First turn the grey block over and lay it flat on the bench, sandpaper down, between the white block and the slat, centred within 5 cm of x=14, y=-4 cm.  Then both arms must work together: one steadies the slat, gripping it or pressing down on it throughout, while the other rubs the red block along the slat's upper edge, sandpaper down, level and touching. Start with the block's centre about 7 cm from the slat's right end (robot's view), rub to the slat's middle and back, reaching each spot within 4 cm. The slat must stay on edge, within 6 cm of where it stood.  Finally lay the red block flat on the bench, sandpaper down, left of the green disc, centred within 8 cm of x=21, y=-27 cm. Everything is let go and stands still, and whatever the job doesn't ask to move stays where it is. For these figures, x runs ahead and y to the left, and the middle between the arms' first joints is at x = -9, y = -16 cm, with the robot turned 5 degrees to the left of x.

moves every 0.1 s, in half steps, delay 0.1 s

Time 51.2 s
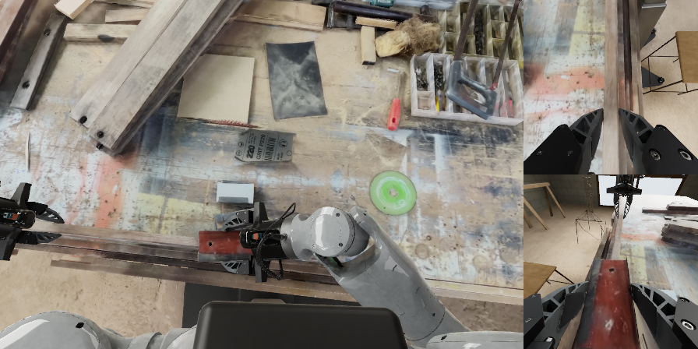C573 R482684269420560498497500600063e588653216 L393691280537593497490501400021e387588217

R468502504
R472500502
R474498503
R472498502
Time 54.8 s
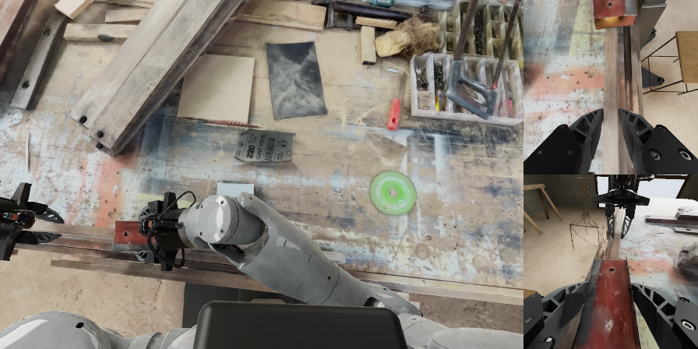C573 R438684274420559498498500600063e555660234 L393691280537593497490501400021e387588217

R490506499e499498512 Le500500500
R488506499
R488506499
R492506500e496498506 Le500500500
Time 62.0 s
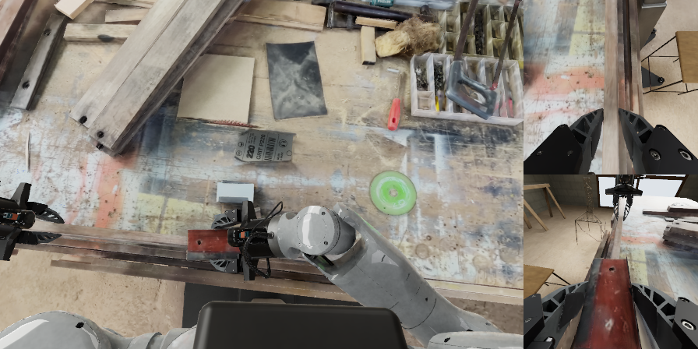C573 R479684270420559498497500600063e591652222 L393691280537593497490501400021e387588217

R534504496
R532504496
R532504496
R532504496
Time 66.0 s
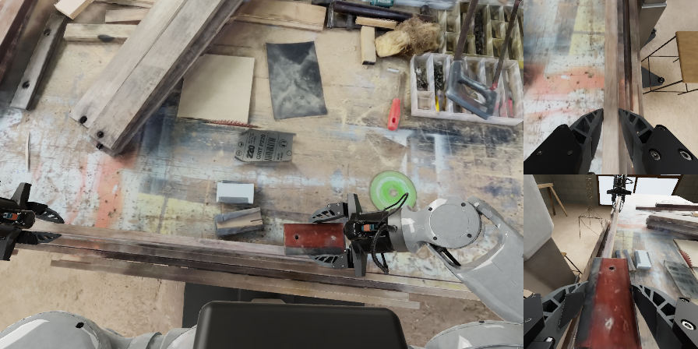C573 R528677272420560498498500600063e622618210 L393691280537593497490501400021e387588217

R498496500
R496496500
R498496500
hold
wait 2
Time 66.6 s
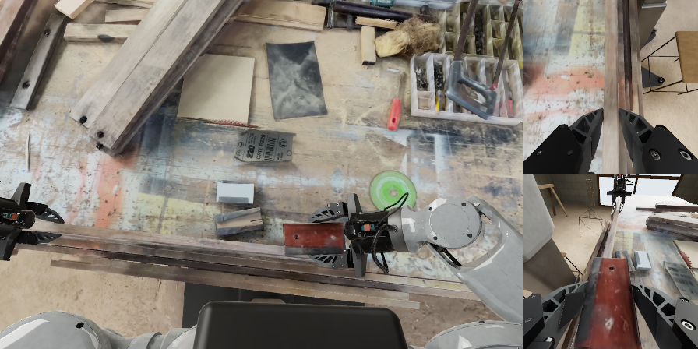C573 R527676272420560498498500600063e622619211 L393691280537593497490501400021e387588217

hold
R504508508e498504502
R516526531500506502490e493516510
R533550560500512502490e489530519
R544568580500512500490e486540533
R549576589500512500490e484544545
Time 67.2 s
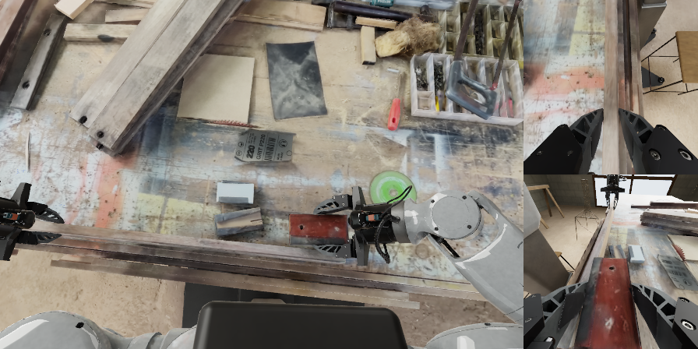C573 R533685281419559502502501600063e620623214 L393691280537593497490501400021e387588217

R547576591500510500490e481542551
R542568578500508498490e483534553
R533552566502506496490e486524545
R520532541e490516530
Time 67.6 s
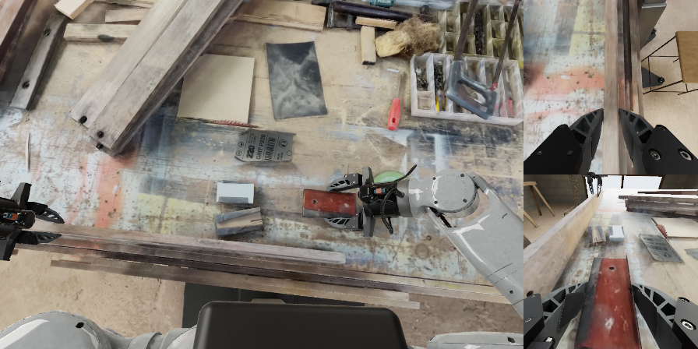C573 R542699296420560506508500600063e617629222 L393691280537593497490501400021e387588217

R507512518e495508514
R500504506
hold
hold
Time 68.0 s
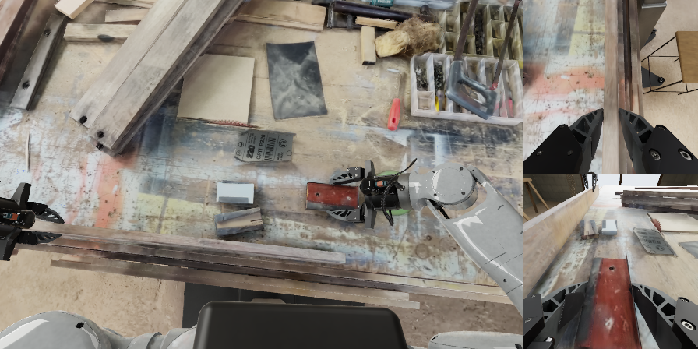C573 R542700298420560507509500600063e616631225 L393691280537593497490501400021e387588217

hold
R500504500 L500500498498500500530
R500506500 L500500498498500500530
R500508500 L500500500500500500522
R498508500 L500500502500500500505
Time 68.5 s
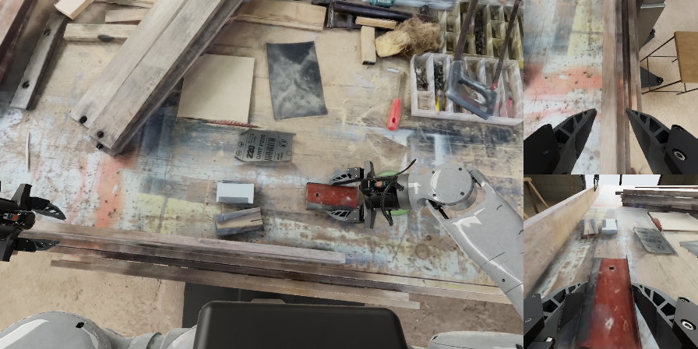C573 R542701298420560507508500600063e616631225 L393691279537593497490500401049e387588217

R498508500
R500508502
R500508502
R500508502
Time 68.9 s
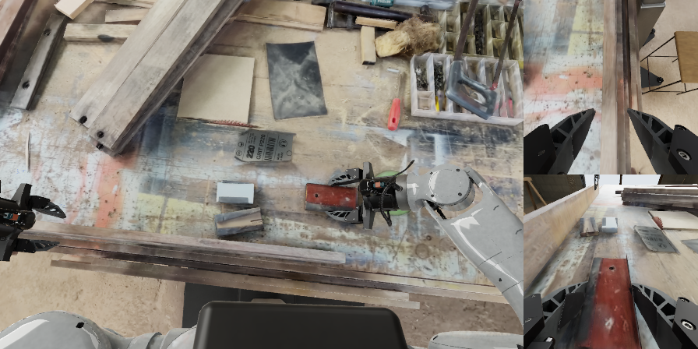C573 R542703298420560507508500600063e615632225 L393691279537593497490500401050e387588217

R500510500
R500500500
hold
hold
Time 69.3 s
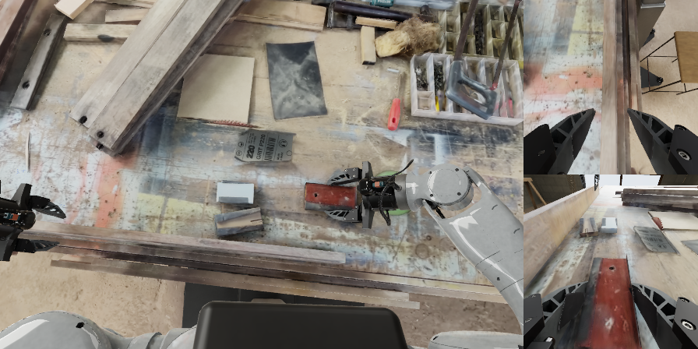C573 R542703299420560507508500600063e615632226 L393691279537593496490500401050e387588217

hold
R502502500500500500517
R500500500500500500517
R500482500500500500512 L500482500500500500514
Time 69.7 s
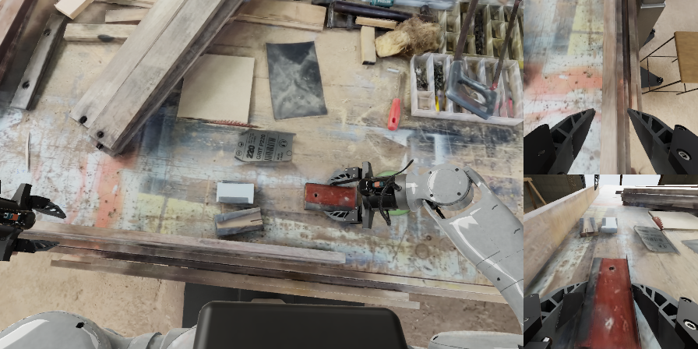C573 R542703299420560507508500600076e616631225 L393691279537593496490500401050e387588216

R500466500 L500464500500500500514
R514438501 L490446505502500500522
R524418499 L480436507502500500516
R542418498 L472440508502500500508
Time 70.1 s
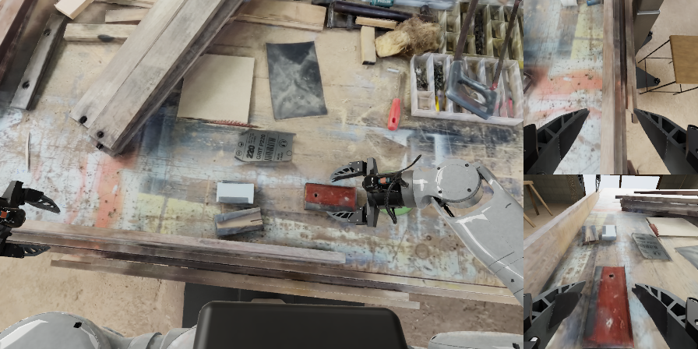C573 R544691299420559507509500600077e619626224 L392682279537593495490499401077e387587214

R554426493 L470446506
R536460494 L480470505
R512492497 L492490504
R500502496
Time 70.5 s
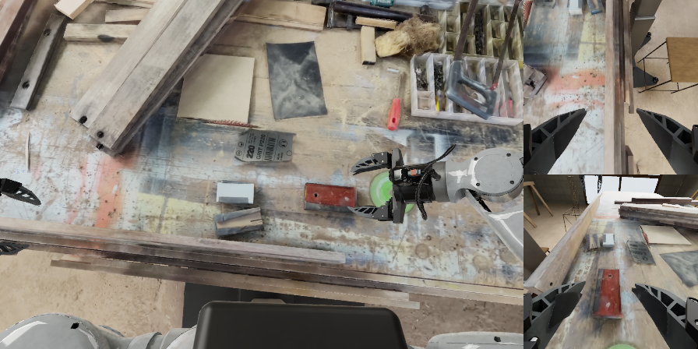C573 R551682298420560507509499600077e624616223 L388675280537593496490499401078e388587213

hold
hold
hold
hold
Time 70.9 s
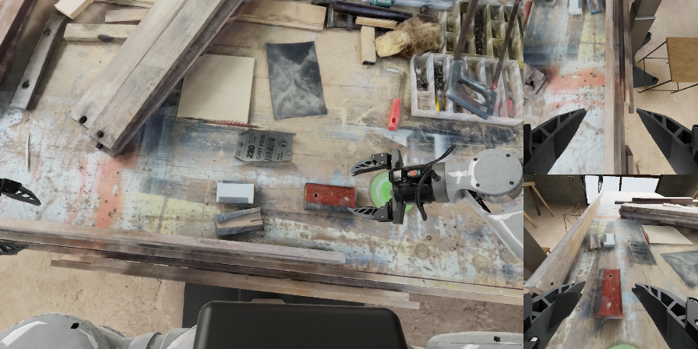C573 R551682298420560507508500600077e624616223 L388675280537593496490500401078e388587212

hold
hold
hold
hold
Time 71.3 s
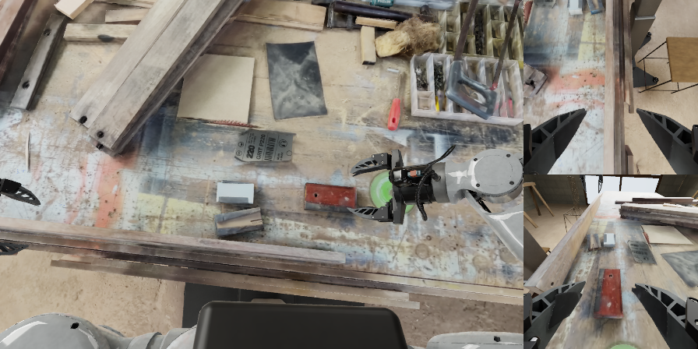C573 R551682298420560507508500600077e624616223 L388675280537593496490500401078e388587212

hold
hold
hold
hold
